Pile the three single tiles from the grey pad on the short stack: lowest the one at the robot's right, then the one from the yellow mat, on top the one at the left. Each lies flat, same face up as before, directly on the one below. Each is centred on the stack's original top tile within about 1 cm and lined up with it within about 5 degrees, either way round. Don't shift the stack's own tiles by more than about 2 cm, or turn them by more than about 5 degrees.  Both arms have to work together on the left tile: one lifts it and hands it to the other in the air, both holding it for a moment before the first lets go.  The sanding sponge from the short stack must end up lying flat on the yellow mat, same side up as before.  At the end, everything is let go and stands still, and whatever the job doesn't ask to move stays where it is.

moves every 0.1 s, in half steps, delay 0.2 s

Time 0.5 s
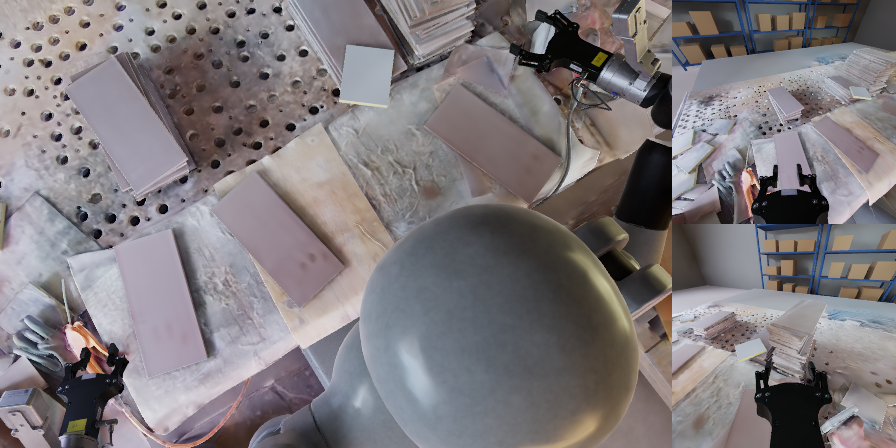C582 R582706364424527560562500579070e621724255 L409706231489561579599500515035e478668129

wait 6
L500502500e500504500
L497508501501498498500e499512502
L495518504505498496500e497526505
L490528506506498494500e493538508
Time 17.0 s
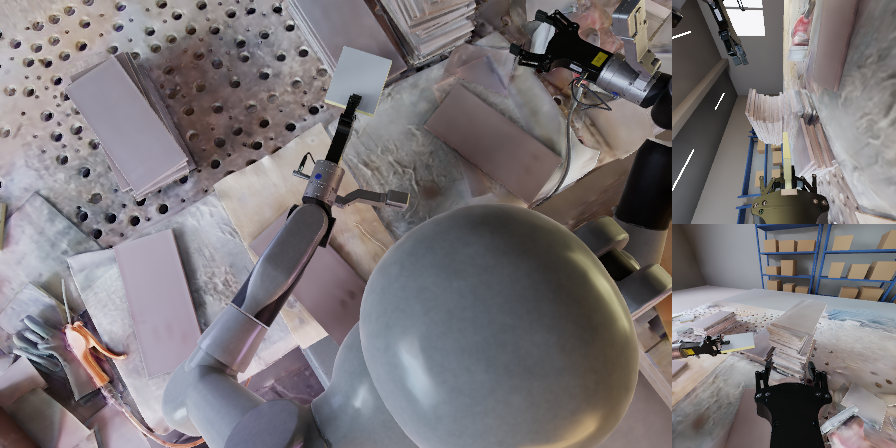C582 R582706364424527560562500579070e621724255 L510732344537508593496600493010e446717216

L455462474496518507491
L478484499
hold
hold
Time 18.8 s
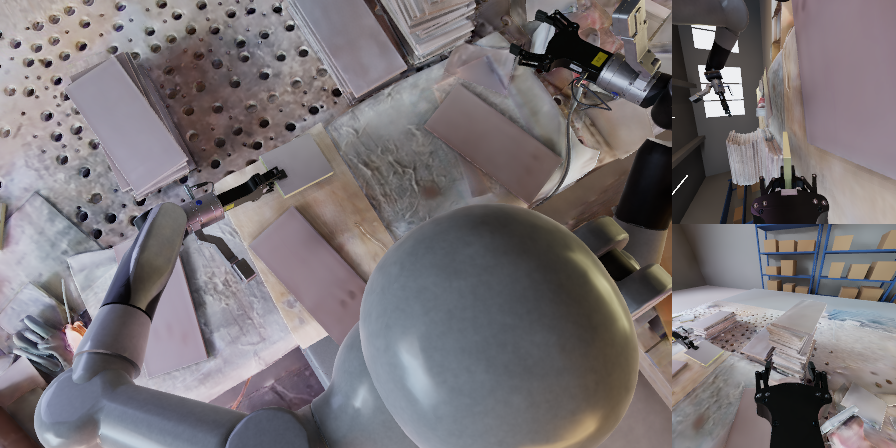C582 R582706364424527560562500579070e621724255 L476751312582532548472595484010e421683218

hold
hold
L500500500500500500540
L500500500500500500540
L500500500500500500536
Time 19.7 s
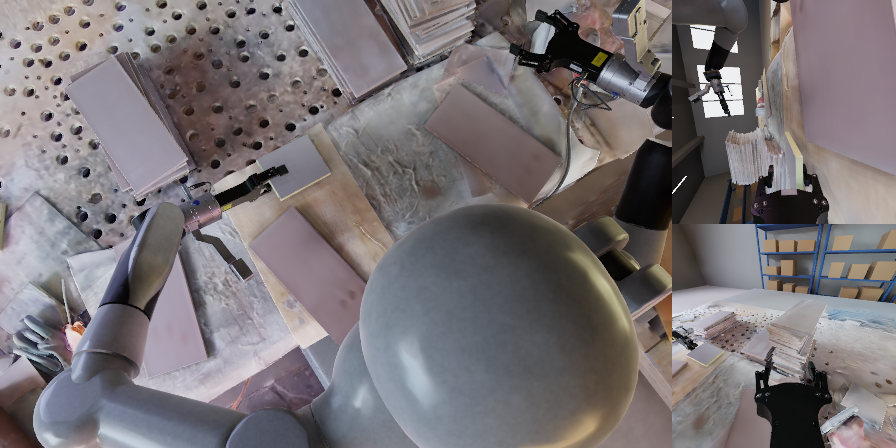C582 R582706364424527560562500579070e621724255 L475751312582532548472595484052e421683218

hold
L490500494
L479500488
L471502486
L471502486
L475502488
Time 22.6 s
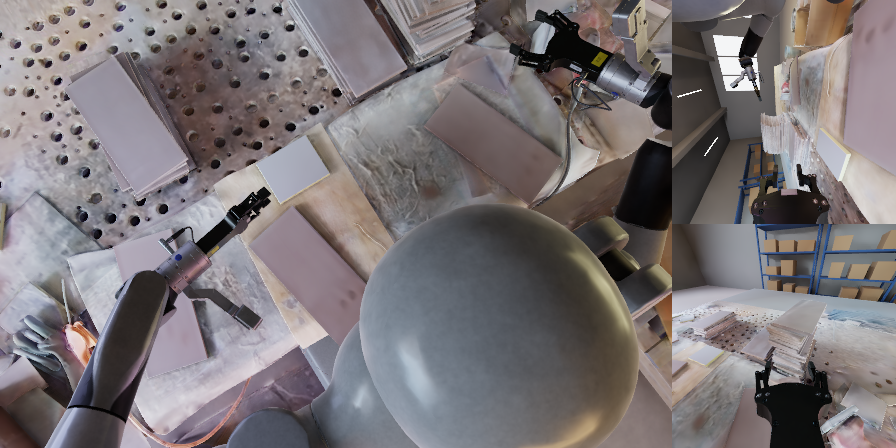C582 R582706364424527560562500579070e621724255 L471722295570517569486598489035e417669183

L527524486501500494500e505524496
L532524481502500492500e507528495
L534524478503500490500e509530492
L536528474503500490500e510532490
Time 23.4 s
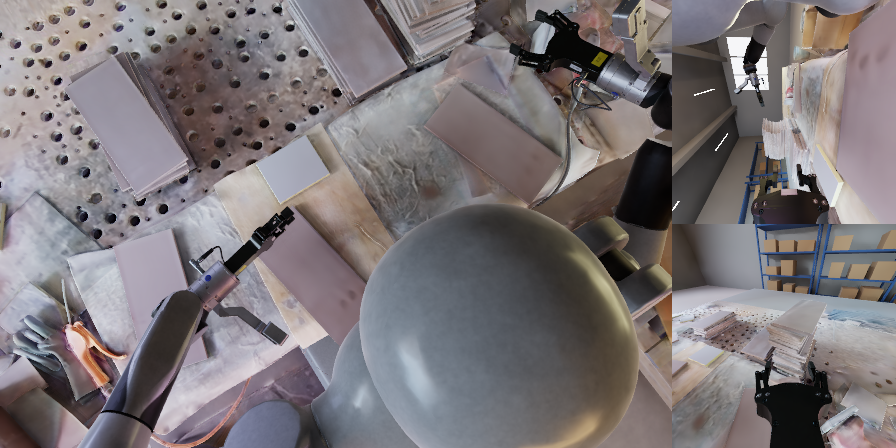C582 R582706364424527560562500579070e621724255 L482731288570507571495600495035e421679180

L533528459502492489500e524530467
L532524456504492489500e527528465
L530522453504492489500e528526463
L526522451502490492500e531520458
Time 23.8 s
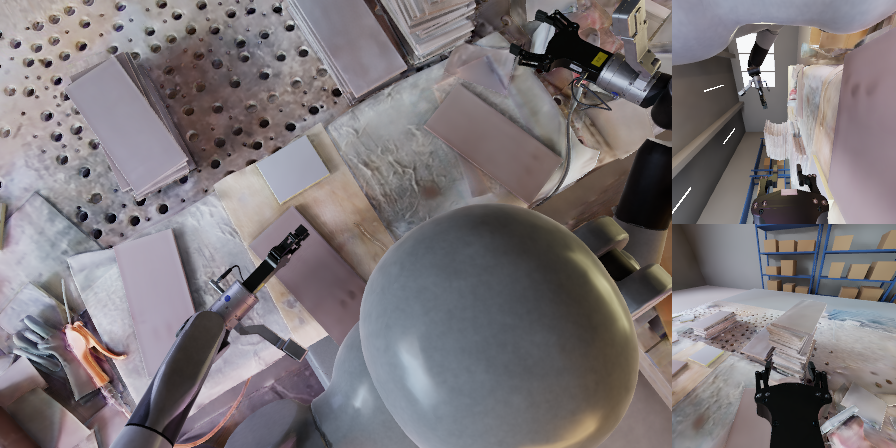C582 R582706364424527560562500579070e621724255 L488735281568500573502600498035e425685174

L524522447502490492500e533514455
L521518443502490492500e534510453
L518518441500488496500e535504451
L517516438500488496500e535496451
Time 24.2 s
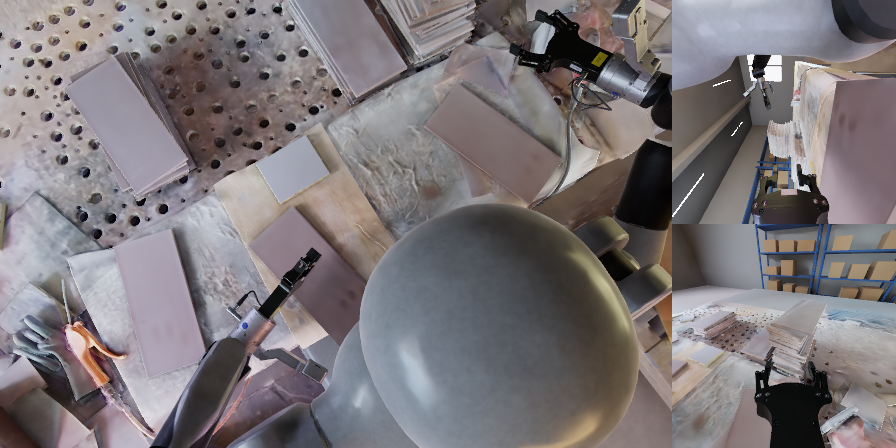C582 R582706364424527560562500579070e621724255 L493739271563494578507600502035e431689166

L517514436500490496500e534492453
L514514436498490499500e534486453
L510512434497490501500e533480455
L511506433497490501500e532476456
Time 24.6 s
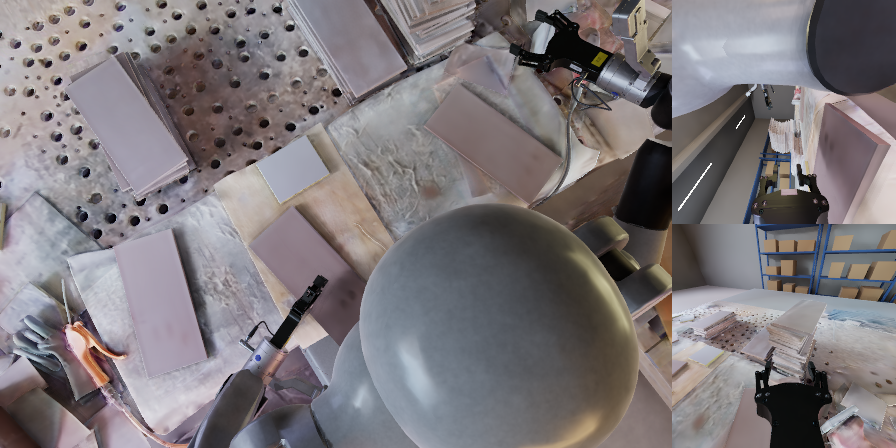C582 R582706364424527560562500579070e621724255 L495742258557492582508600504035e438688156

L512506435497492501500e530474460
L512504435496494502500e527472465
L510502439498494503500e524468467
L511500442498494503500e521468473
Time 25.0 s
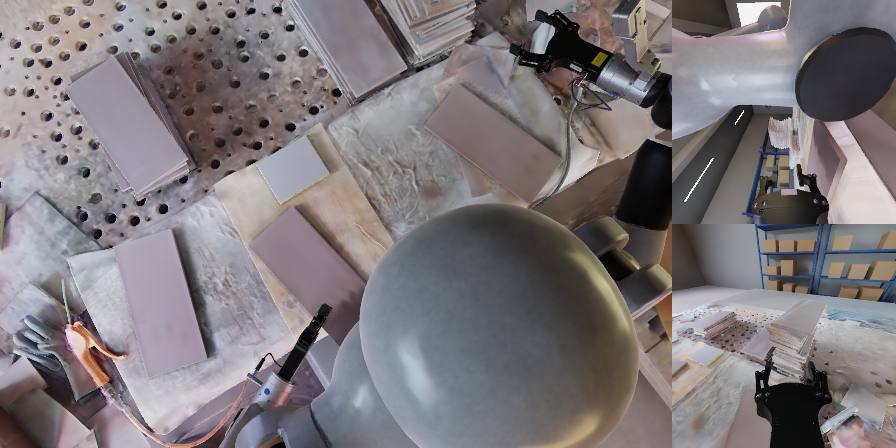C582 R582706364424527560562500579070e621724255 L497743245552494585506600503035e443683148

L508500447495496504500e518468476
L508498449e516468480
L507496456498498503500e514474483
L505498464e512476486
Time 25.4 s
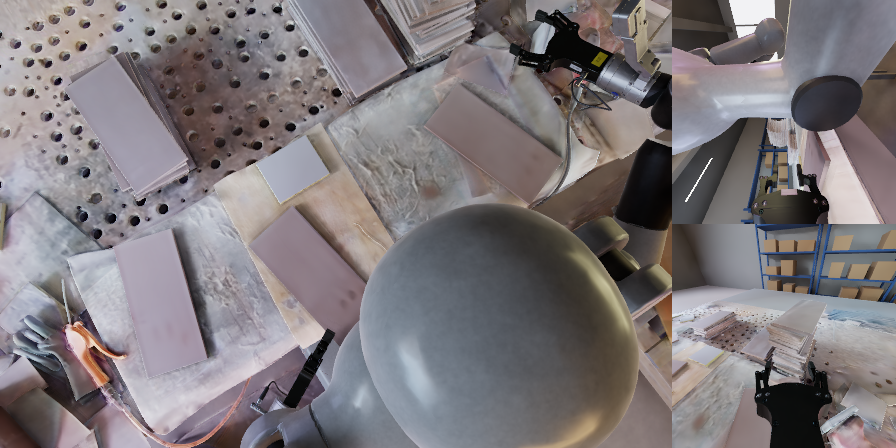C582 R582706364424527560562500579070e621724255 L499743234550497587502600502035e447677143

L505498471496500502500e509480489
L503500479e507484492
L503498488e505492496
L501498494e504498498
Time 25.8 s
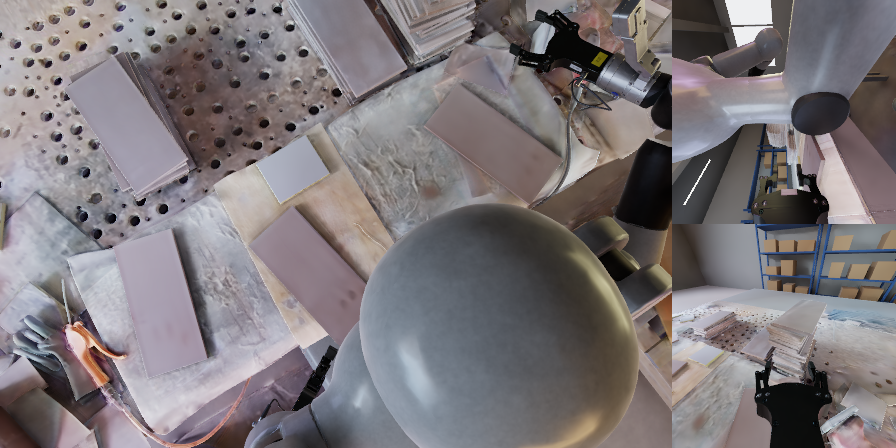C582 R582706364424527560562500579070e621724255 L500742227550500587500600500035e449672140

hold
hold
hold
hold
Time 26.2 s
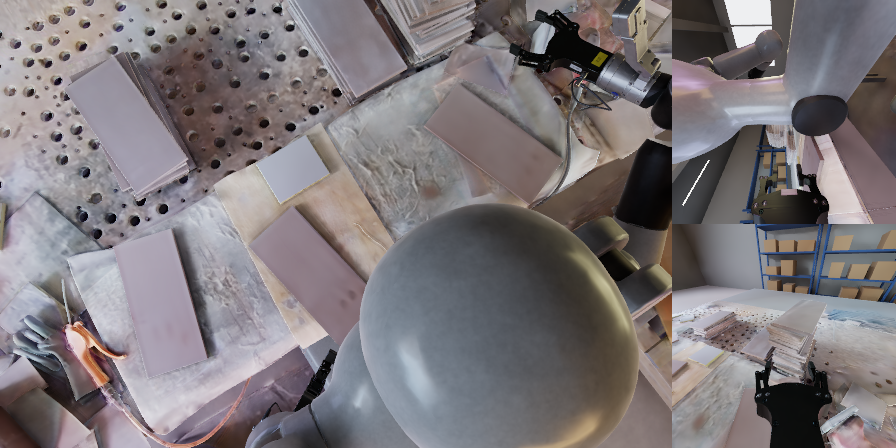C582 R582706364424527560562500579070e621724255 L500742226550500587500600500035e450672140

L498512499e509510496
L496540495501498503500e523530492
L493568496e536556493
L497578501e542570499
L501572510e538570506
L505548512501500498500e526550508
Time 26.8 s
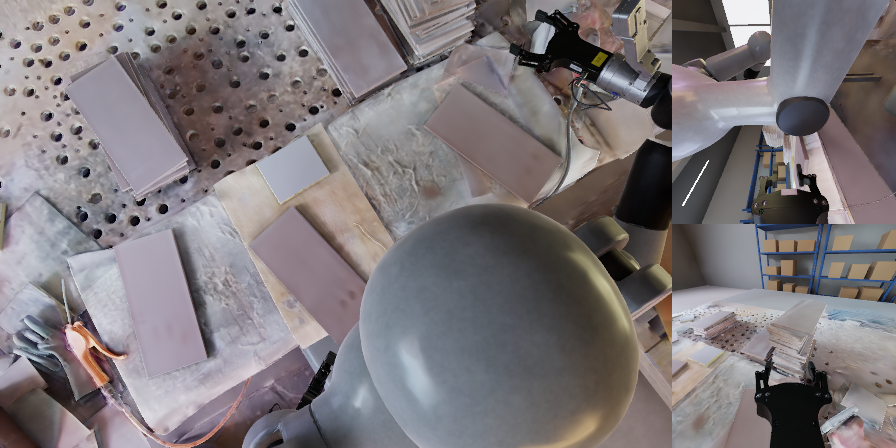C582 R582706364424527560562500579070e621724255 L500752225549500587499600500035e455678139

L502520508e510524506
L500504504
hold
hold
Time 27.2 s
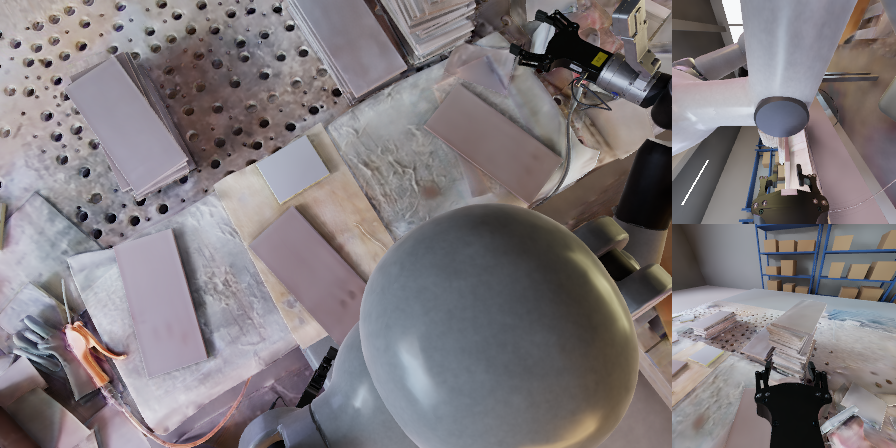C582 R582706364424527560562500579070e621724256 L500760226549500587499600500035e459687140

hold
R494506503498498499500e500500504
R475526511496492495500e501500519
R453550521492484491500e501500538
R433570524487478486500e502498552
R421588524486474480500e502494564
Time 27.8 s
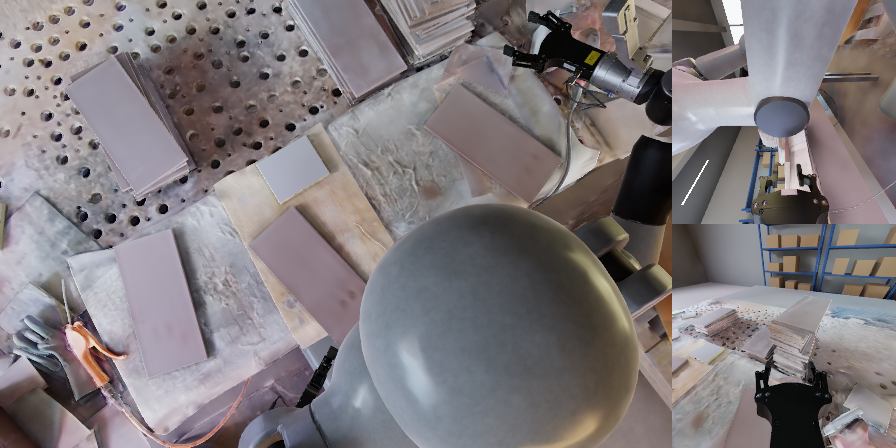C582 R578710366423530556559500581070e621724258 L500760226549500587500600501035e459687140

R419602520486470473500e502490568
R427608513485470466500e502484573
R445608507486472464500e504482569
R465602501489474463500e503480562
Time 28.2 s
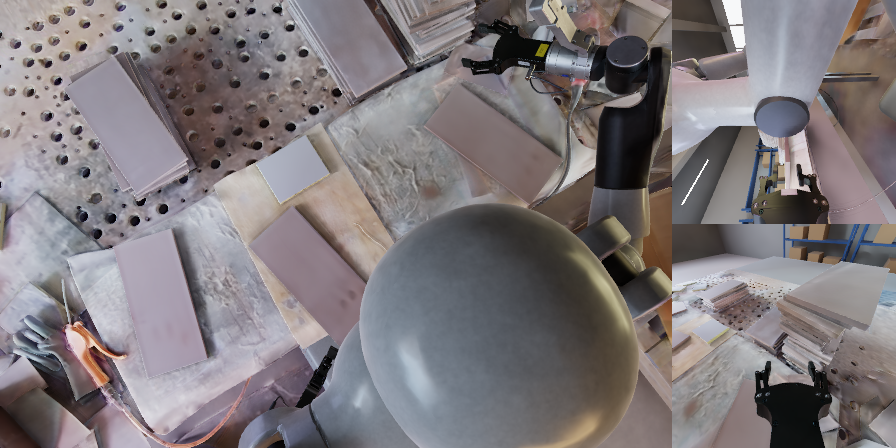C582 R564731370421549537543501590070e622723270 L500760226549500587500600500035e459687140

R484588500490478466500e504480553
R496566500493484473500e501482542
R502538501497490482500e501488526
R500514500497496494500e500494512
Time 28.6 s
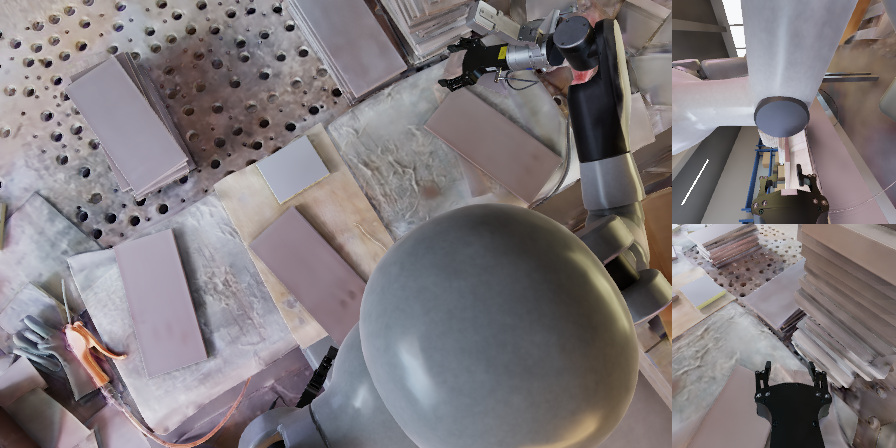C582 R557751370432571519527500596070e622719281 L500760226549500587500600500035e459687140

hold
hold
hold
hold
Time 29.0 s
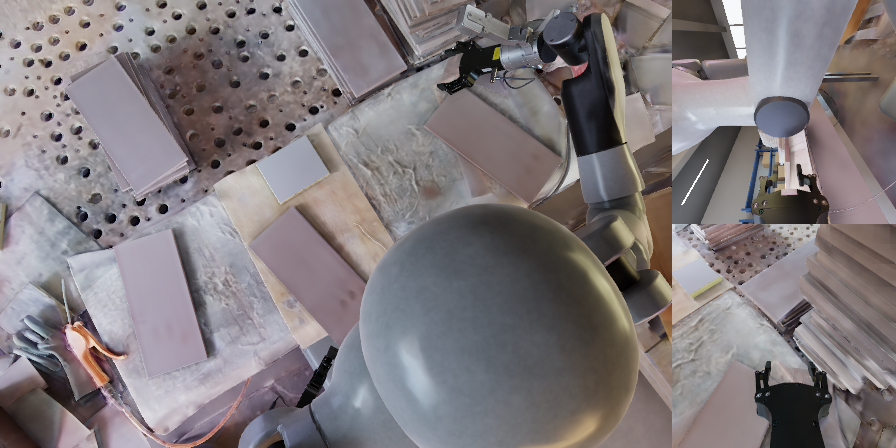C582 R558755370435574516524500597070e622718284 L500760226549500587500600500035e459687140

R500502500500500500464
R500506500500500500464
R500510500500500500476e522484501
R500512500500500500494e529478503
R508516498
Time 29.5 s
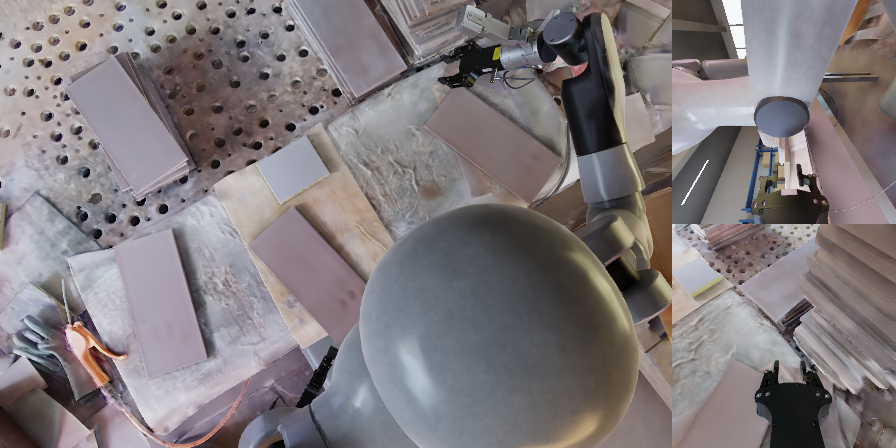C582 R557755370434574516524501597037e623718284 L500760226549500587500600500035e459687140

R504514498
R503514499e521482503
R503514499e528476504
R508516498
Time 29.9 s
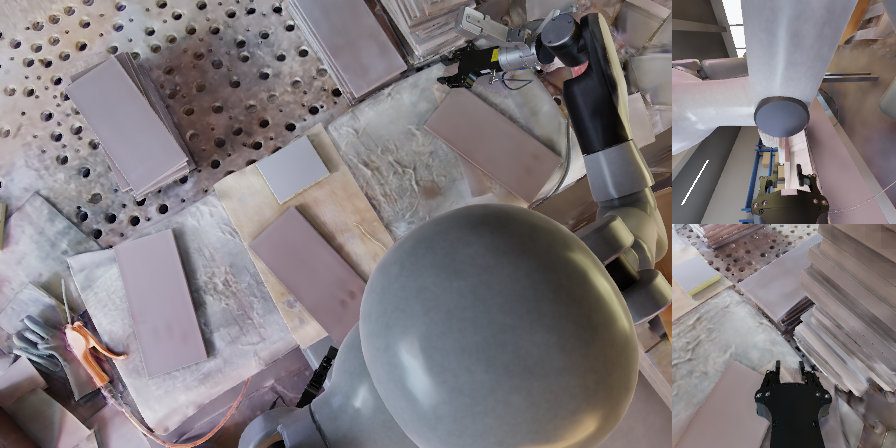C582 R557757370434574516524501597034e626715285 L500760226549500587500600500035e459687140

R504514498
R503510499
R500512500e517482503
R500514500e520480505
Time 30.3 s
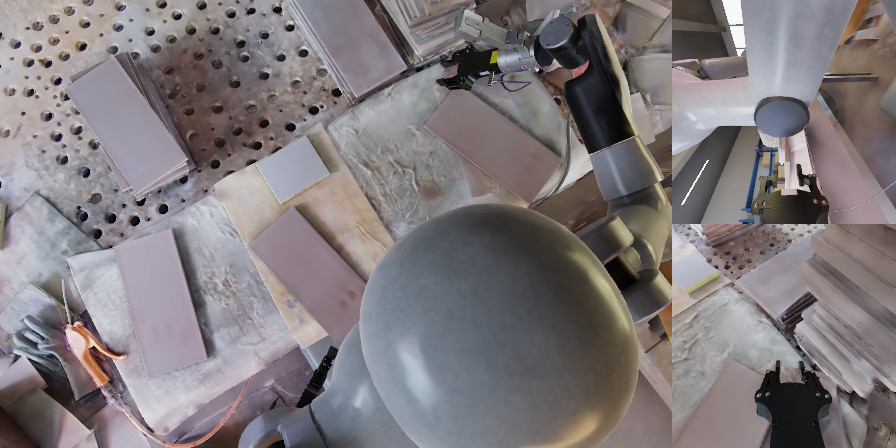C582 R558759370435574515524500597034e629712286 L500760226549500587500600500035e459687140

R508512498
R504510498
R501510498
R500508500
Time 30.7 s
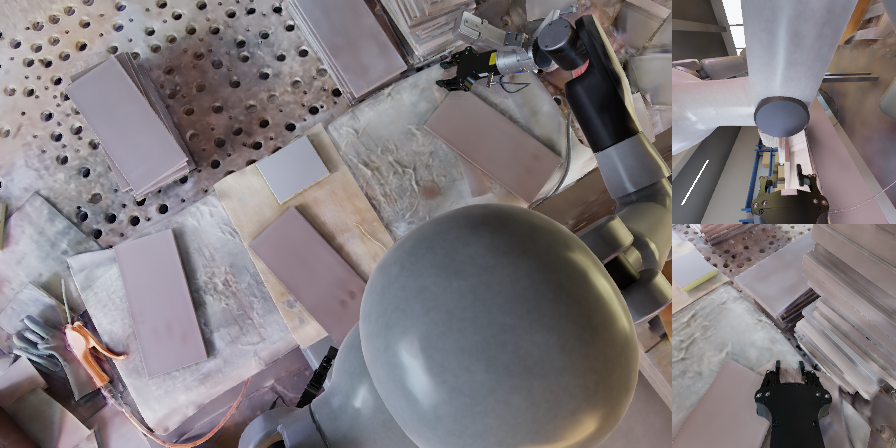C582 R557760370435574515524501597034e631710286 L500760226549500587500600500035e459687140

R500510500e510488503
R500512500e511486504
R500500500500500500500
hold
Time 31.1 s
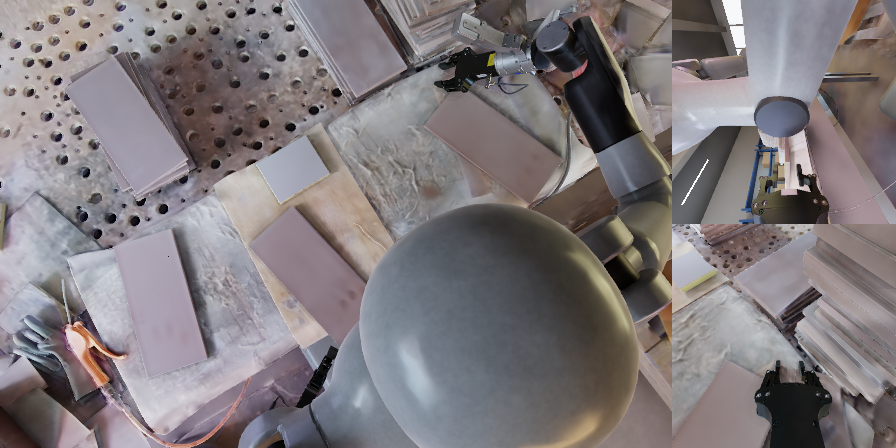C582 R557761370434574516524501597034e632709287 L500760226549500587500600500035e459687140

hold
hold
R503498499501500498500
R505494499
R511496497
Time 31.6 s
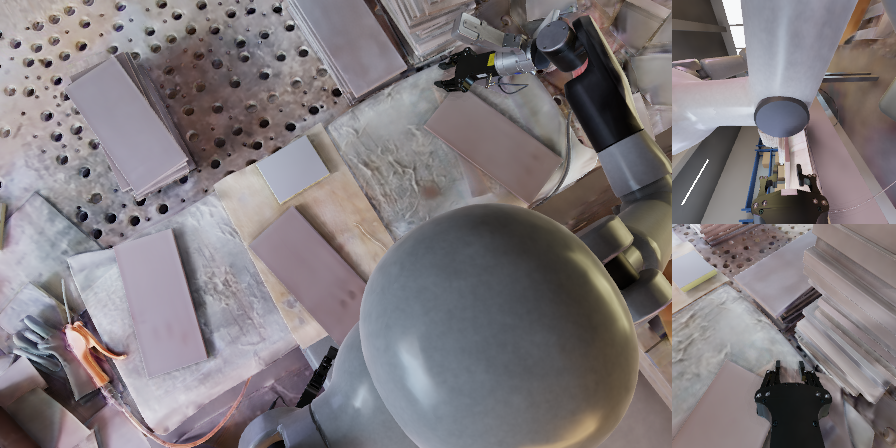C582 R557761370434574515524501597034e632708287 L500760226549500587500600500035e459687140

R514500492
R514502487
R514500487e519484490
R518500489501502498500e520484489
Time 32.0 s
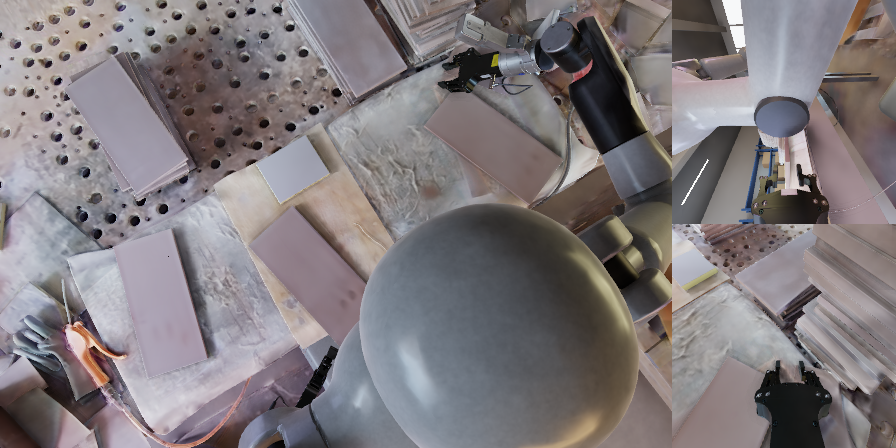C582 R559760369435574516524500597034e634707286 L500760226549500587500600500035e459687140

R526504492
R527504490500504500500
R527502493500506500500
R527504490500506500500
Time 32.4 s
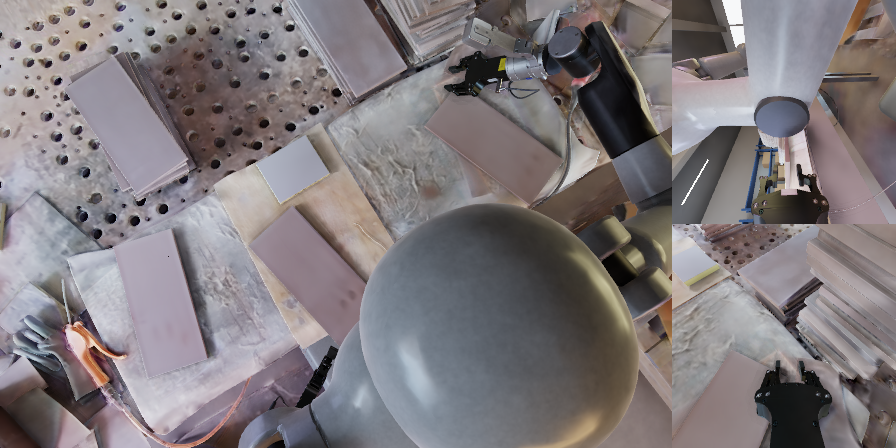C582 R563760367435574517525500597034e637705283 L500760226549500587500600500035e459687140

R525506489498506499500
R525508489498506499500
R527508490498506499500
R527506490498506499500
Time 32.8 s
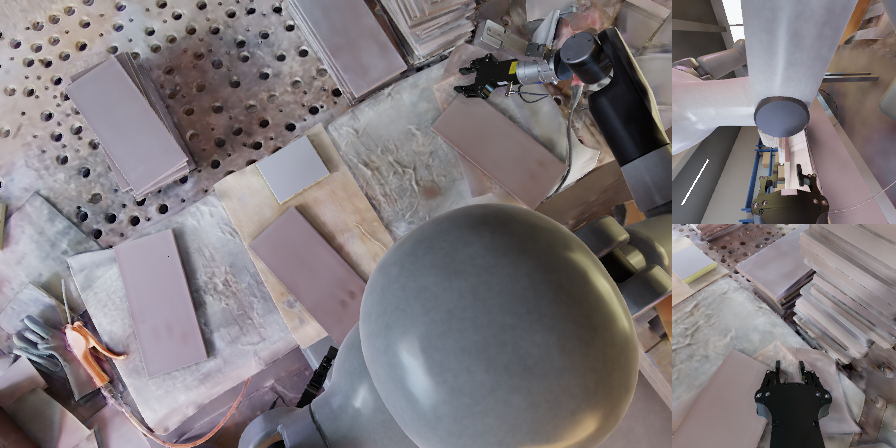C582 R568760366436574520529499596034e639704279 L500760226549500587500600500035e459687140

R527506490500506500500
R526506492500506500500
R525506489498506499500
R527506490498506499500
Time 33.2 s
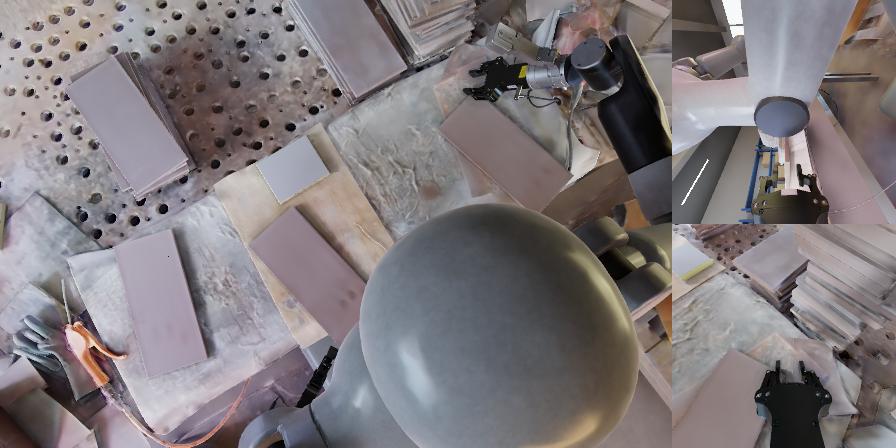C582 R573760365437574523533499594034e641704275 L500760226549500587500600500035e459687140

R527506490
R527506490500506500500
R525506489500506500500
R517506491
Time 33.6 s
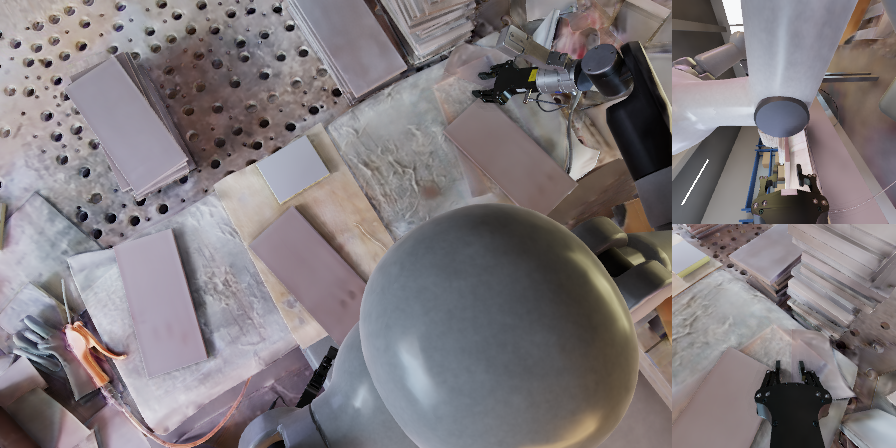C582 R578760364438574525536499593034e642704272 L500760226549500587500600500035e459687140

R507506495
R502504497
R502504497
R502504497
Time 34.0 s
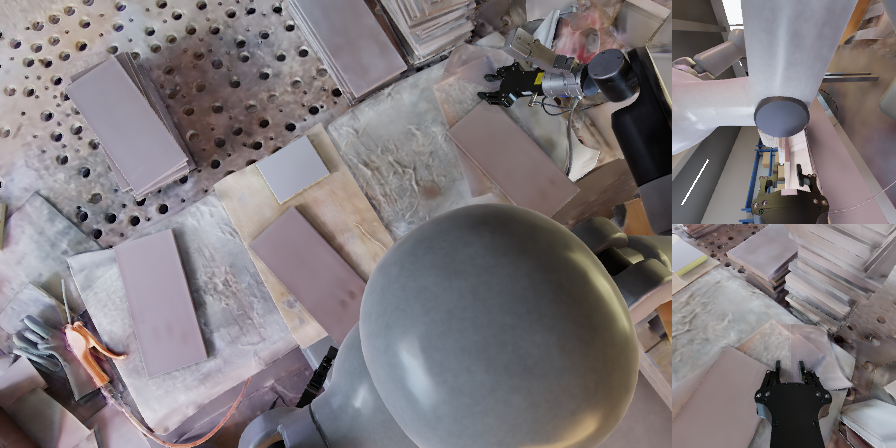C582 R580760363438574526538499592034e643703270 L500760226549500587500600500035e459687140

R493462508
R485418519
R486432520
R494474510
R497496501
R497496501
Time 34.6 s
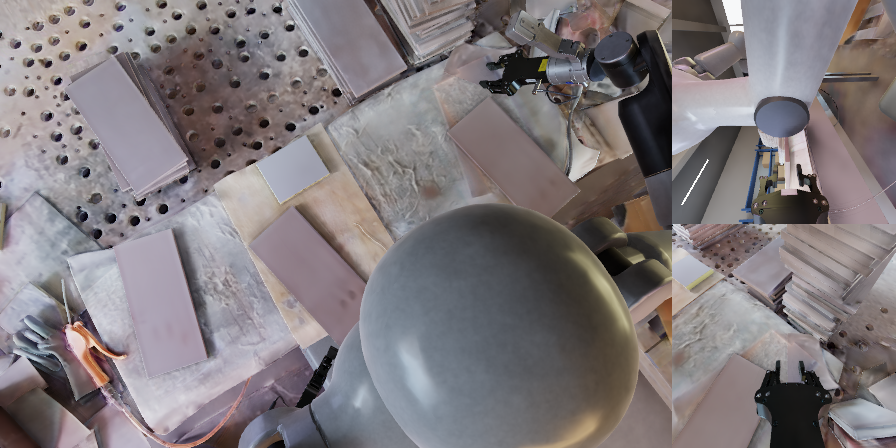C582 R578750365439574526538499592034e644701272 L500760226549500587500600500035e459687140

R497496501
R499496502
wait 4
R518474464493510512500
R537448429489520524500
R547448411487524527500
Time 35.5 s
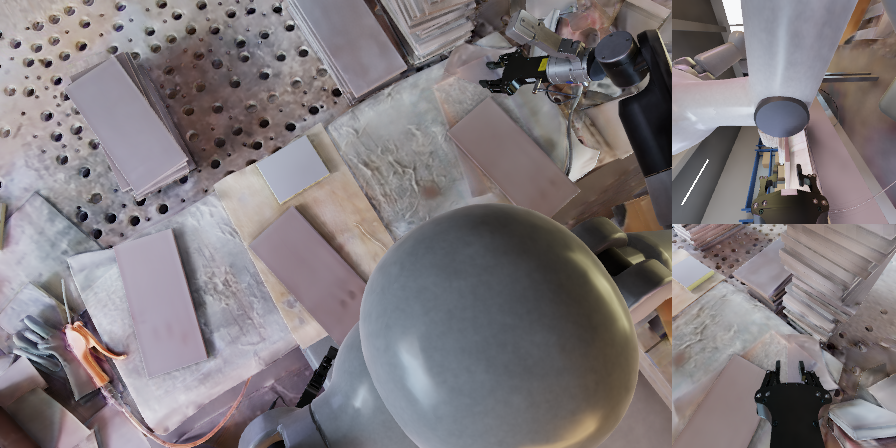C582 R578748364437573526539501592034e644702270 L500760226549500587500600500035e459687140

R548448410487522527500
R549446411488522528500e497480381
R551446412488524528500e495468381
R557452410486524524500
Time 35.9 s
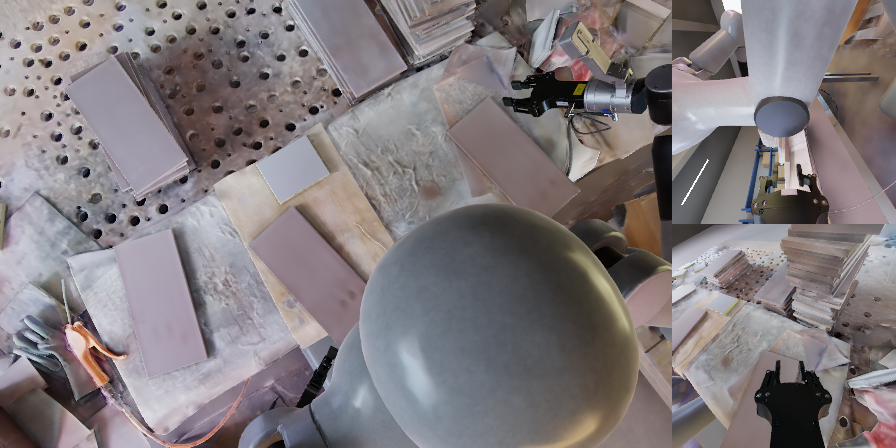C582 R586735347427561530550518585034e642704249 L500760226549500587500600500035e459687140

R552448410485524526500
R532472449492516514500
R513498485496506502500e501478475
R502504497e510482494
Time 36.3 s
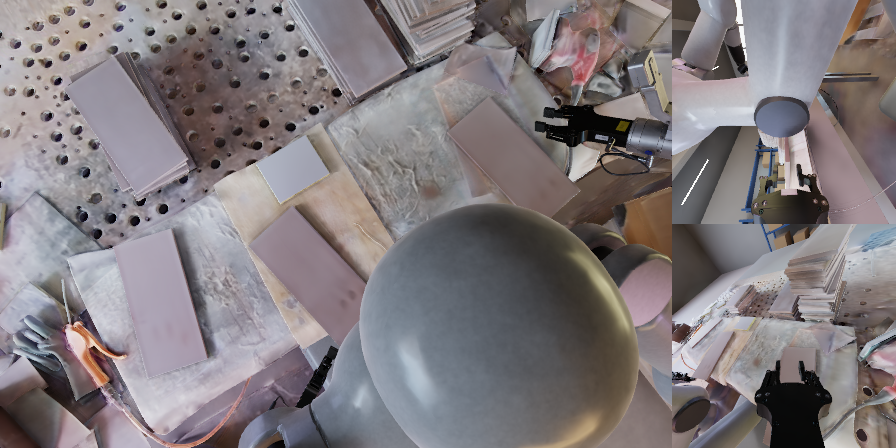C582 R595723331421549537557535574034e639700229 L500760226549500587500600500035e459687140

R504508498
R503504499
R503504499
hold
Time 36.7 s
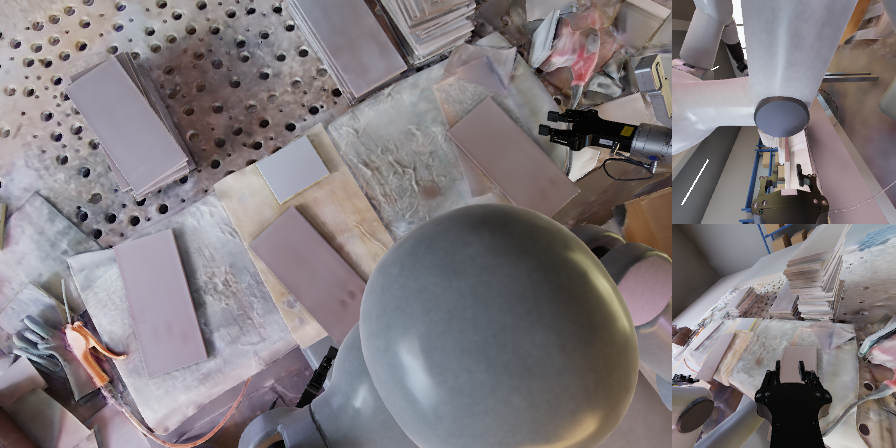C582 R596723330421549538558536573034e639697226 L500760226549500587500600500035e459687140

R499504495498500503500e499498497
R490510485492500514500e499494490
R480518470484502528500e495490481
R478524457476506542500e491486472
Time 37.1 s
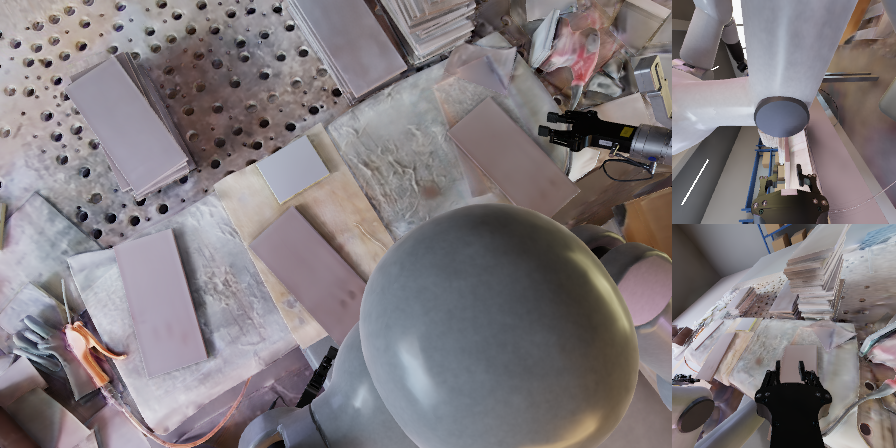C582 R595724329420548537557538573034e639697226 L500760226549500587500600500035e459687140

R483526449472512553500e488482465
R493530448469518558500e486476460
R508534447465526561500e485472459
R523538449465536561500e484470456
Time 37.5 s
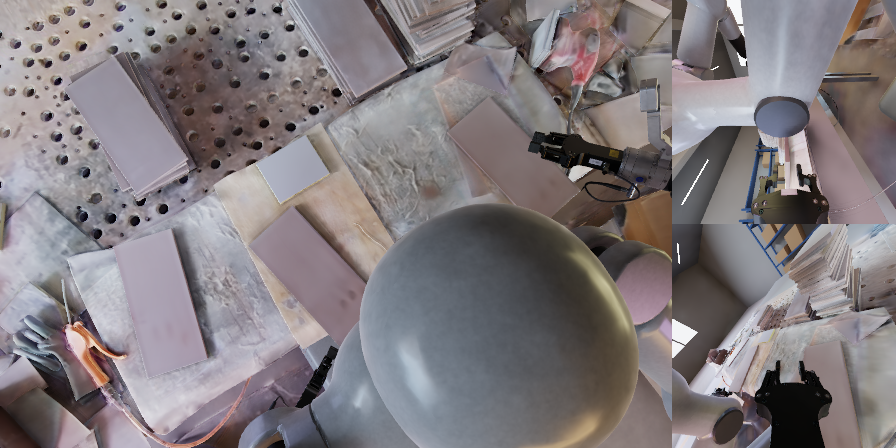C582 R591727321410525536543566562034e637694221 L500760226549500587500600500035e459687140

R542546448464544558500e479466456
R557556445463550552500e480466458
R569564441463552543500e479466460
R573570434466552536500e481468466
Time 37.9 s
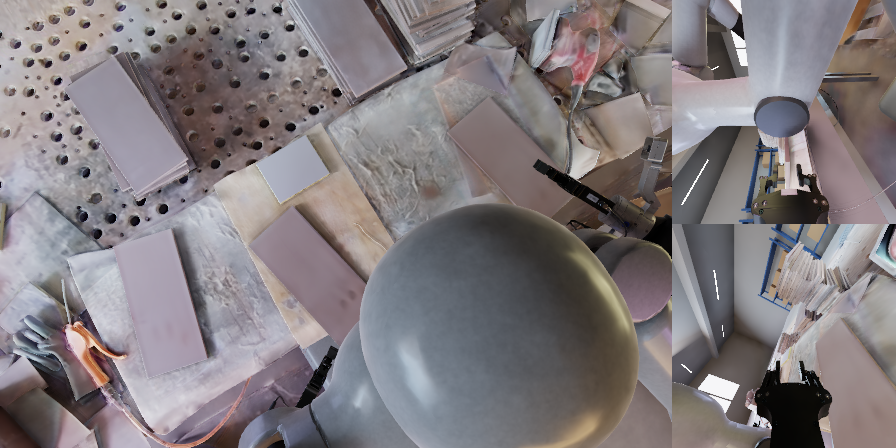C582 R597734311419496558520592534034e634688213 L500760226549500587500600500035e459687140

R570568432471550527500e482470471
R560562433473542519500e484474477
R546546444480530511500e488480481
R528528463488518505500e493488489
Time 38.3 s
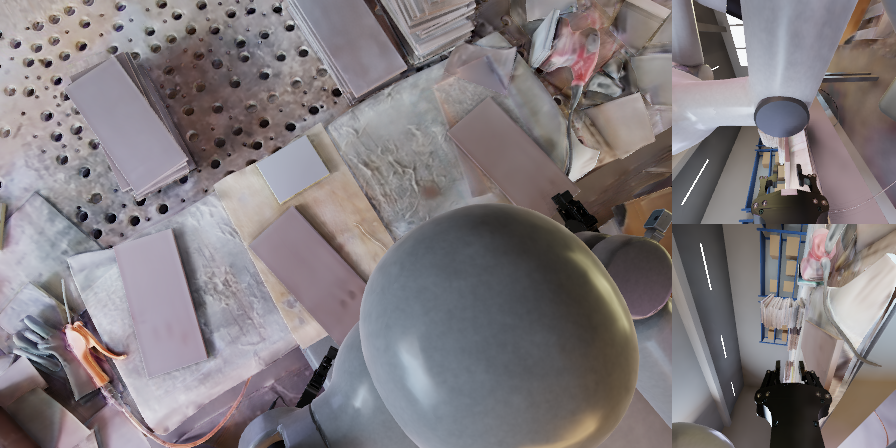C582 R611747299447495584504600508034e630683206 L500760226549500587500600500035e459687140

R512510484496508502500e496496495
R503502495
hold
hold
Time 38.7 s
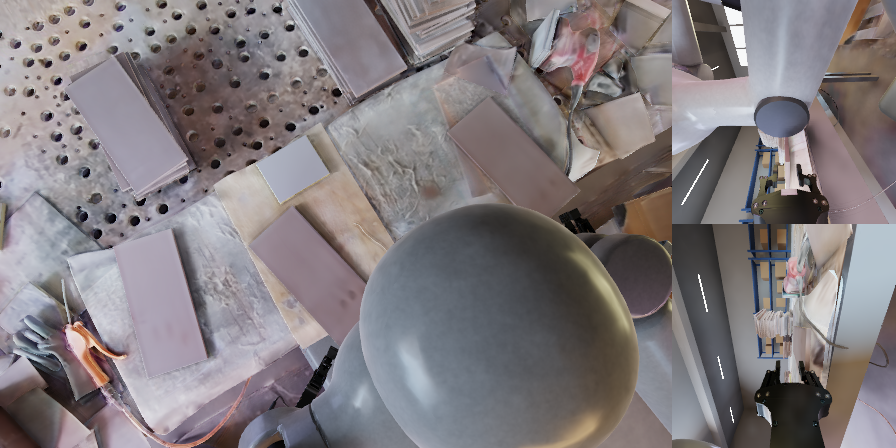C582 R616752293456500590500600500034e629681204 L500760226549500587500600500035e459687140

hold
R502516501e500516504
R502552501e499544518
R498560503e500552523
R496532507e499528513
R497506505
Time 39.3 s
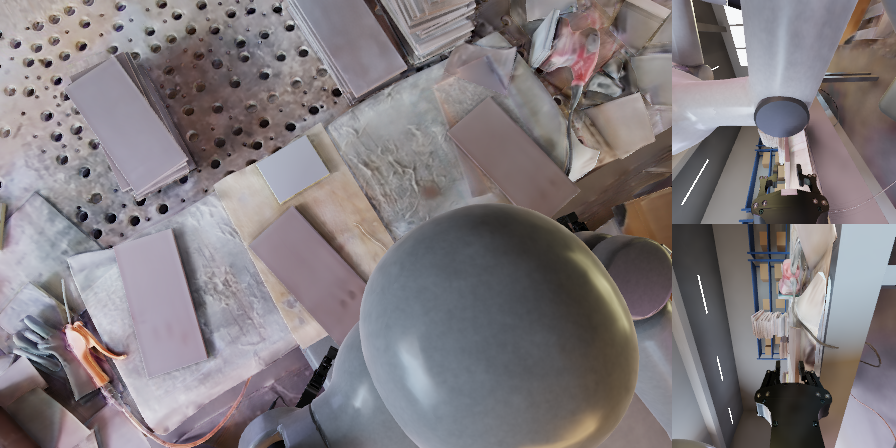C582 R617758292457500590500600500034e629685206 L500760226549500587500600500035e459687140

hold
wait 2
R491500520e501502503
R474500552e500512507
R471496562e499514509
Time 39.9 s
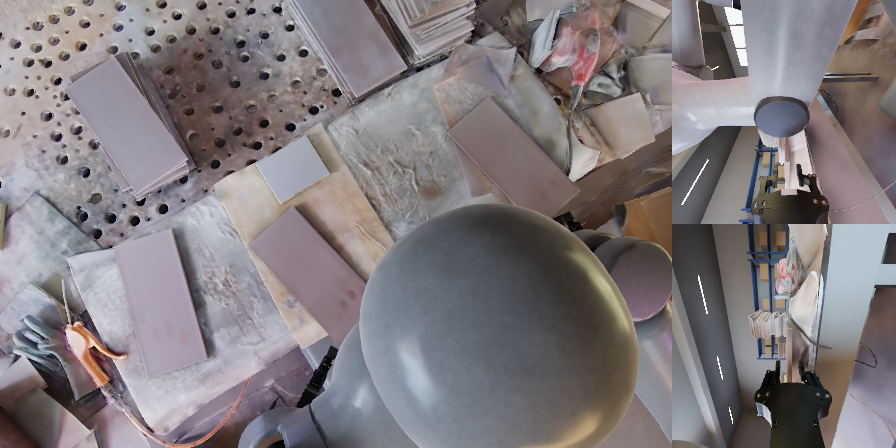C582 R616761293457500590500600500034e629688207 L500760226549500587500600500035e459687140

R482494536e501508505
R497496510
hold
hold
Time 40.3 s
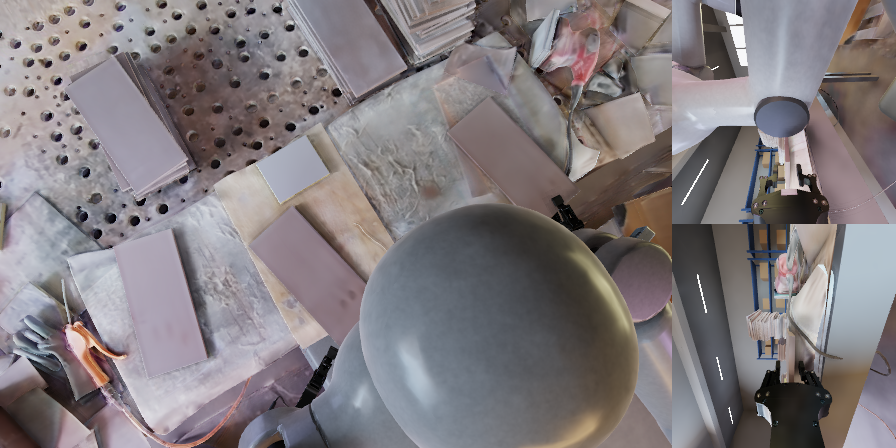C582 R612761301457500590500600500034e629690208 L500760226549500587500600500035e459687140

hold
R500500500500500500466
R500502500498500499466
R500502500498500499479
R500498500500500500491
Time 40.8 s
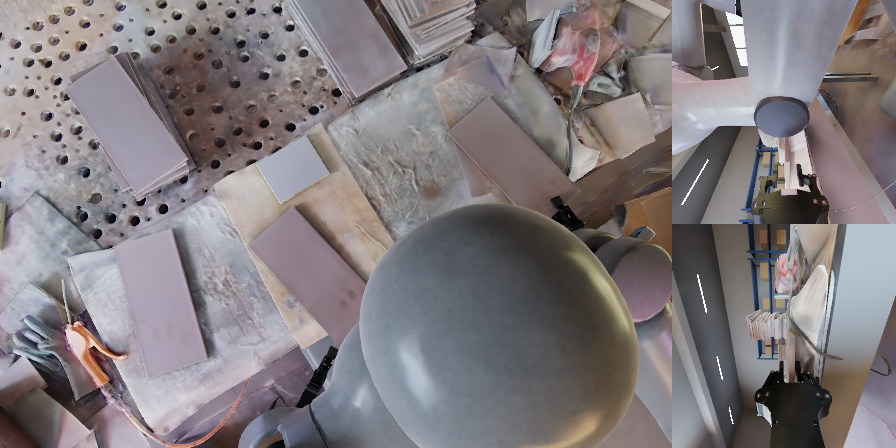C582 R612761302457500590500600500015e629690208 L500760226549500587500600500035e459687140

R500498500500500500491
R500498500500500500491
R499474502
R501450503
R471442497
R439448494
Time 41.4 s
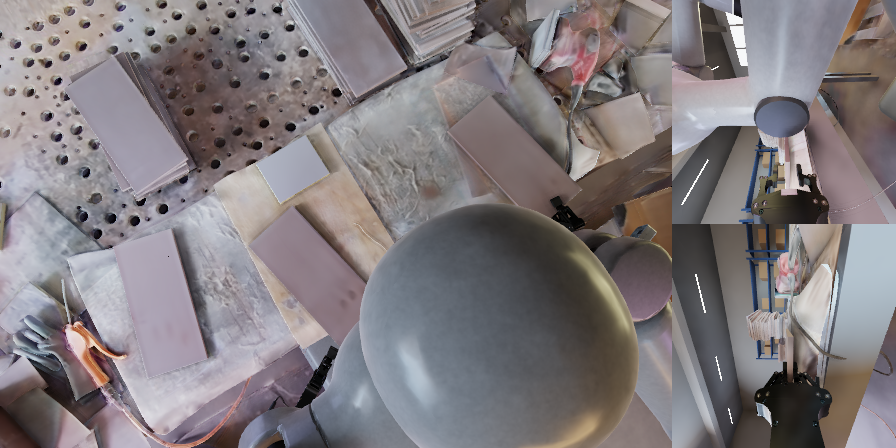C582 R612758302457500590500600500009e629687207 L500760226549500587500600500035e459687140

R422448494
R422448494
R423448493e496456486
R425448494e507454495
